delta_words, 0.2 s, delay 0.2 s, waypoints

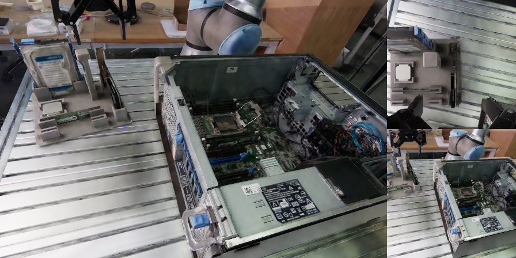R -172 216 450, -4 100 7, 88 0 47, 87. Camera 415, 9 72 69, 99 -13 0

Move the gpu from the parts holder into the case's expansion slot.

R left 4 down 128 away 12 ccw 2
